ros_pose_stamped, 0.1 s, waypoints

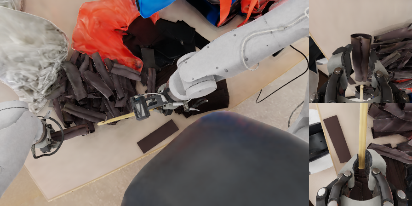R 334 -115 125, 16 40 -90, 93 -37 0, 11. L 468 199 124, 0 1 -100, 92 -40 0, 28. Camera 184 15 989, 18 -15 -97, -64 -77 0
right_pose: {position: {x: 0.3340, y: -0.1148, z: 0.1249}, orientation: {x: -0.806, y: -0.549, z: -0.185, w: 0.123}}
right_gripper: {position: 0.0107}
left_pose: {position: {x: 0.4685, y: 0.1993, z: 0.1245}, orientation: {x: -0.835, y: -0.550, z: -0.004, w: 0.002}}
left_gripper: {position: 0.0280}

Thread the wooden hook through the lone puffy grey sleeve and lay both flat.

right_pose: {position: {x: 0.3403, y: -0.0997, z: 0.1230}, orientation: {x: -0.809, y: -0.546, z: -0.182, w: 0.121}}
right_gripper: {position: 0.0000}
left_pose: {position: {x: 0.4683, y: 0.1993, z: 0.1245}, orientation: {x: -0.833, y: -0.553, z: -0.004, w: 0.000}}
left_gripper: {position: 0.0000}
